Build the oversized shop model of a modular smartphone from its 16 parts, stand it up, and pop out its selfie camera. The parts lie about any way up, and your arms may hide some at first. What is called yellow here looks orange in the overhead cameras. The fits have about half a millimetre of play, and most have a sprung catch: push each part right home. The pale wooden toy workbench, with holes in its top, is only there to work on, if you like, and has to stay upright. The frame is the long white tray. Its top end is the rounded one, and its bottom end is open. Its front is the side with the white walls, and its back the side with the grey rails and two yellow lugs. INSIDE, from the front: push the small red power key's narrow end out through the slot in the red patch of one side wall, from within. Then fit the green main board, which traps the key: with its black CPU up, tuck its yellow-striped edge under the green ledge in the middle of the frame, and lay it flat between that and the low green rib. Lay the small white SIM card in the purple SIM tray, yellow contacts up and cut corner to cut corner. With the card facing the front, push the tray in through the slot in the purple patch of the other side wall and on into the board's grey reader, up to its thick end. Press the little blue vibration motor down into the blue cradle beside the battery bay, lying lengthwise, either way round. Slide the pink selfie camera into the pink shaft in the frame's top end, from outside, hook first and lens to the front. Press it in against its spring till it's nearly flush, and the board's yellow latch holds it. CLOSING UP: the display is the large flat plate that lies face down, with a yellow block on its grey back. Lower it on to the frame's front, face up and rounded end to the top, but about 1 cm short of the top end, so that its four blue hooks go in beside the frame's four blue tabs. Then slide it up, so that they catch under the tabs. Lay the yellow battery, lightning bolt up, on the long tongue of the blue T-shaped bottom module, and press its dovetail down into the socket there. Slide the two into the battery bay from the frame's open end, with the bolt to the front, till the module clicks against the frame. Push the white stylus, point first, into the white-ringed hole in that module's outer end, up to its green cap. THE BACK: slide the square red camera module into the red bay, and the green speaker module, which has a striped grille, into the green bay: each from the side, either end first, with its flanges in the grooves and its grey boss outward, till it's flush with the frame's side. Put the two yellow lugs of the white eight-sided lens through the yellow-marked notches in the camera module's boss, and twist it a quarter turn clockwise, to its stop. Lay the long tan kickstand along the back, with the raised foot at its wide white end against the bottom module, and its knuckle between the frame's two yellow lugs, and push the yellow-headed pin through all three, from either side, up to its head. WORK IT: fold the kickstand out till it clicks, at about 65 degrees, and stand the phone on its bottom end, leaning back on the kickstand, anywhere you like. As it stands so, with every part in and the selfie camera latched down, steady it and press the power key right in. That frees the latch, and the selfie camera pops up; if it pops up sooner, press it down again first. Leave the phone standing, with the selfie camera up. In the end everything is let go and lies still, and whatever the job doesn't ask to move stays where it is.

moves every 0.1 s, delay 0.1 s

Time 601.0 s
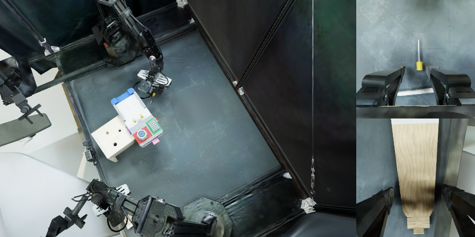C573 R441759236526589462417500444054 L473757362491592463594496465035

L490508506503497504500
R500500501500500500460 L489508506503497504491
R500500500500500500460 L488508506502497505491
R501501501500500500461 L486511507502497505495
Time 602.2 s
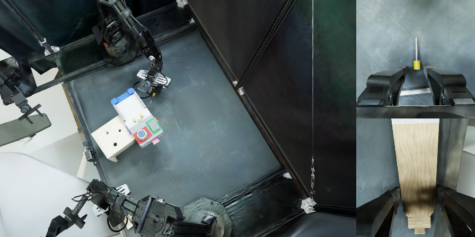C573 R441759236526589462417500444039 L472759362491592463594496466027

L488508506503497505500
L489507506503497504500
L489507505502497504500
L488508506502497505500
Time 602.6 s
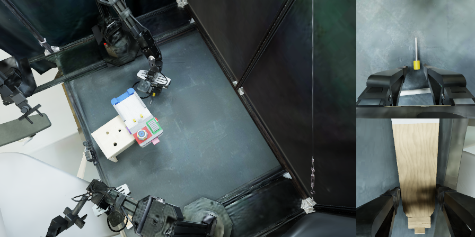C573 R441759236526589462417500444039 L472759363491593463594496466027

L488508506503497505500
L489507506503497505500
L489508506503497505500
L490507506503497505500
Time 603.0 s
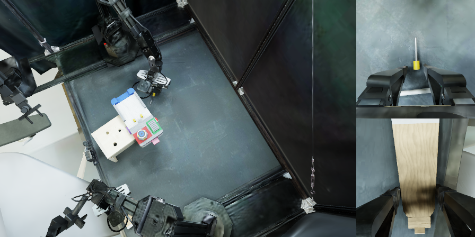C573 R441759236526589462417500444039 L471759363491593463594496465027

L490507506503497505500
L490508506502497504500
L490508505502497504500
L490507506502496505500
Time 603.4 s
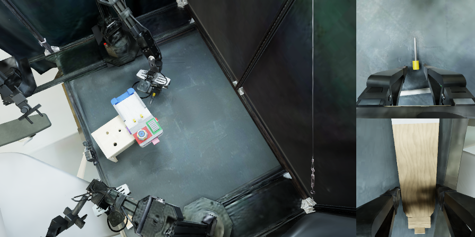C573 R441759236526589462417500444039 L471759363491593463594496465027

L489508506503497505500
L489508506503497505500
L489508506503496505500
L490507506503497504500
L489508506503497505500
L489507505502497505500
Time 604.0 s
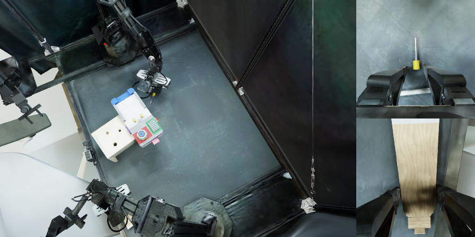C573 R441759236526589462417500444039 L471759363491593463594496465027

L489508506502497505500
L490507505503497504500
L490508506503497505500
L489508506503497505500
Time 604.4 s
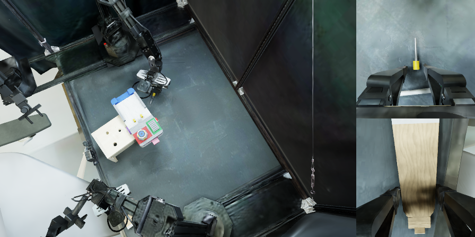C573 R441759236526589462417500444039 L471759363491593463594496465027

L490507505502497504500
L490507505502496504473
L490507506503496505473
L489508506503497505487
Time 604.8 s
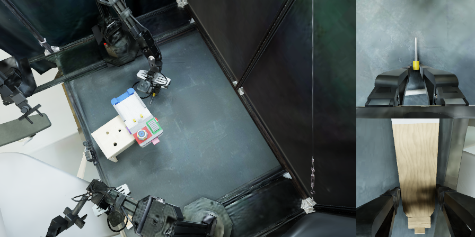C573 R441759236526589462417500444039 L471759363491593463594496466012

L489507506502497505491
L489507506503497505491
L490507506503497505491
L490507506502497504491
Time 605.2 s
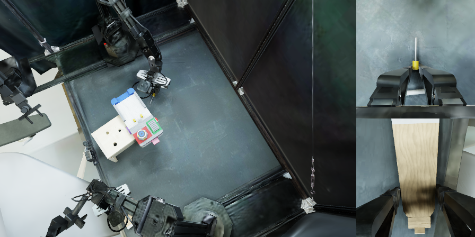C573 R441759236526589462417500444039 L471759363490593463594496465010

L490508506503497504491
L490508506503497504491
L490507506502497505491
L489507505502497505491
L489508506503497505491
L490508506503497504491
L490508506503497505491
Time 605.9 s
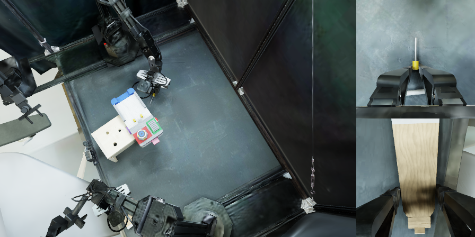C573 R441759236526589462417500444039 L471759363491592463594496465010

L489508506503497505491
L490507506502496505491
L490508506503497504491
L490507506503496505491
L490507506503497505491
R500494500 L493503506502497504491
R500488500 L495499508502498503491
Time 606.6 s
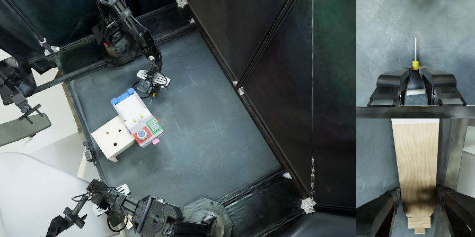C573 R441759236526589462417500444039 L471759363490593463594496465010

R500474501500501500490 L503488509501498502491
R500463502501502500490 L509480511500498501491
R501460508504508501490 L510471514
R503463514506513501490 L508467516501498502491
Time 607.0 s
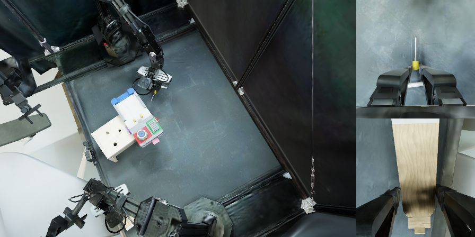C573 R441751236527588461417501445039 L474753365491592463593494463010

R506467520507518500490 L503464518502494503491
R509469522508520500490 L500464519503489504491
R510471522508521500490 L494467518505484506491
R511472521507521499490 L491473517506480506491
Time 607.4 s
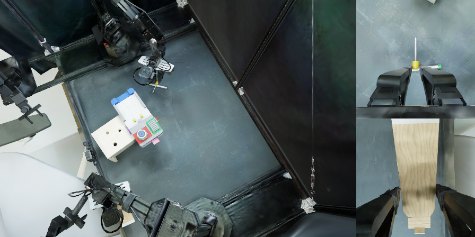C573 R443740242519591464407505464039 L476739370493593463595495468010

R513475521506521499490 L488476514506479506491
R512475521506522499490 L488477513506479505491
R512475520506522499490 L485478510507480505491
R512476519506521499490 L482479509507481505491
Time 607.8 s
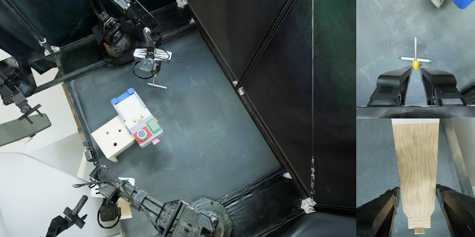C573 R447731250511594468401508491039 L474728375498595468600500492010

R509480517505517500490 L481480508506482504491
R506484514504514500490 L481482507506483503491
R503485513504513501490 L479483506505483502491
R504485514504513501490 L478483505505483501491
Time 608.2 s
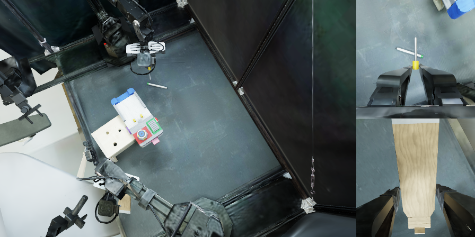C573 R451725255506595471401510512039 L469720378502596473599501512010

R505482516504516501490 L476483501505485502491
R507479520505520500490 L475485497506486502491
R507478522506522500490 L471488488507488503491
R505478522506521501490 L469490482508490504491
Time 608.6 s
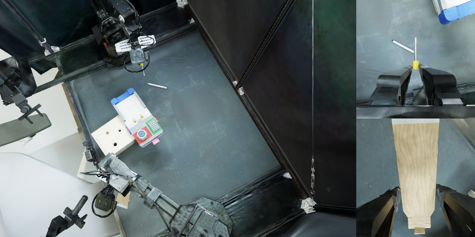C573 R453719260501597475406510533039 L461712378506597478596500529010

R505479522505521502490 L469491478508490503491
R506480523505522501490 L470493477508489502491
R506481523505522501490 L471494477508488501491
R505481523506522502490 L473495477507488500491
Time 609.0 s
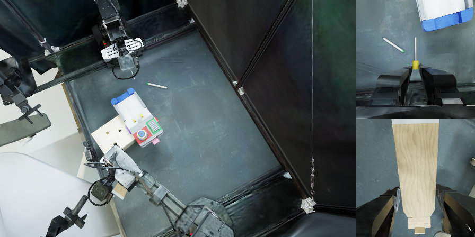C573 R456713267496598481418508557039 L451707370506599486592500539010

R504482523505522502490 L474496477507487499491
R504483523505522502490 L474496476506485498491
R504485524505522502490 L474498475506483497491
R503484523505522503490 L475499474505482495491
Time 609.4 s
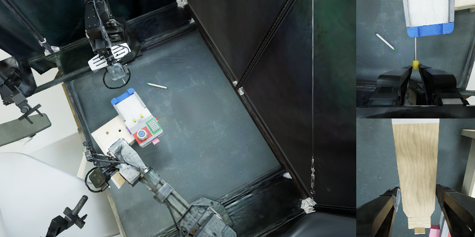C573 R459708274491599487437505577039 L441704362509599492585496553010

R503486524505522503490 L476501473504481494491
R502487525505522503490 L477502472504480494491
R501488525505522504490 L479503472502479494491
R501489525505523504490 L481504473501479493491
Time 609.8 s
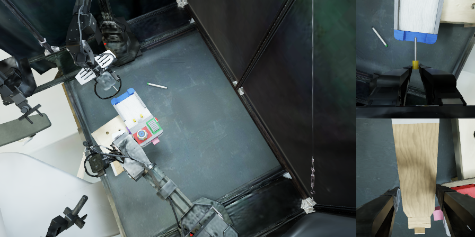C573 R461704281487599494460500592039 L433702352516599498571490570010

R502491526504523504490 L482506474500479492491
R501491527504523504490 L483507473500478492491
R500494527504523504490 L484508474499477492491
R499496527504522504490 L486508474498477492491
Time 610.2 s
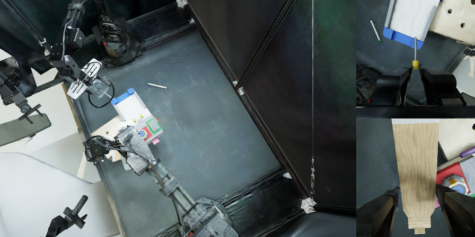C573 R462702288483599502488496599039 L426703342524597501551487585010

R499496527504522505490 L486509474497478492491
R499497528504522505490 L487509474497478492491
R499498528504522505490 L488510475497478491491
R498500528504522505490 L489510476496477491491
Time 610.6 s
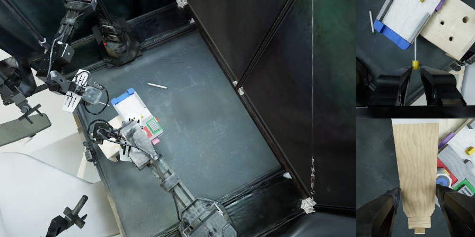C573 R462701295481598510515492599039 L421705333531595503527488596010

R498500525503519505490 L489510477495478492491
R498500522503515505490 L490510479495479492491
R499499520503513504490 L490509479495479492491
R498499518503512504490 L490509478494478492491
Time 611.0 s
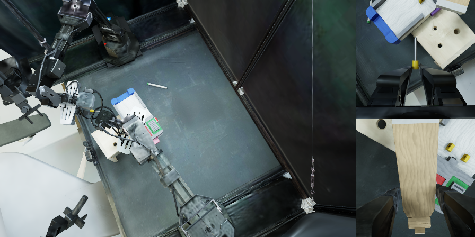C573 R462702301480596517537492593039 L417707324537593506502493600010

R498500522503516505490 L492508485495483493491
R498501527503520507490 L495506491497487495491
R497502530504521508490 L498504496498492496491
R498503531504522508490 L499503500499494497491
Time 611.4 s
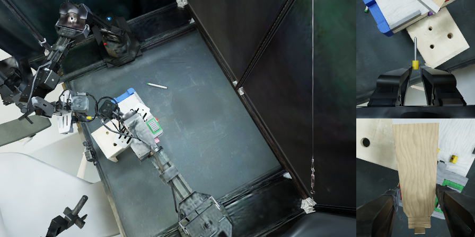C573 R461704307478595522555493583039 L415709318541591507486499599010

R496502530504521508490 L500503501500496498491
R496501530504521509490 L499502502500497498491
R495504531504518508490 L499503502500496498491
R494506532504515507490 L500502503500496498491
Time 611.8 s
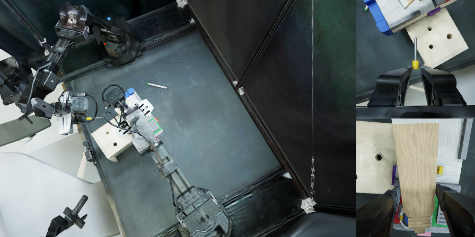C573 R459706315477593530575497566039 L414709318541591507484499599010

R492510531503509505490 L500502503500497498491
R491510528503504503490 L500502503500497498491
R491509524502502502490 L500502503500497498491
R493504519503502502490 L499502503500497498491
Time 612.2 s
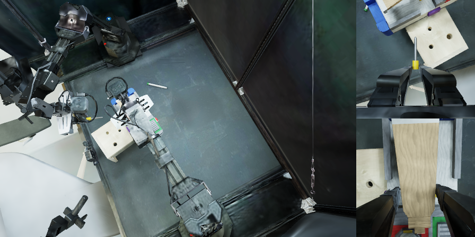C573 R457711323477591533581499559039 L414709318542591507484500599010

R494504515503502502490 L500503503501496498491
R496502513503501502490 L500502503500496498491
R496501512 L500502503500497498491
R497500512 L500503503500497498491
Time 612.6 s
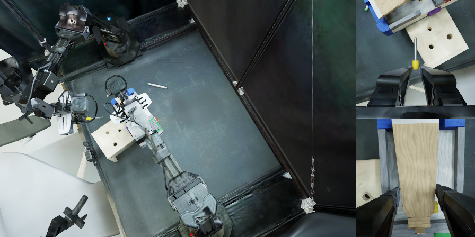C573 R455715326476591534582500558039 L414709318542591507484499599010

R497499512 L500502503500497498491
R497500511 L499502504500497498491
R498499509 L500501504500497498491
R498499508502501501490 L499502504500497498491
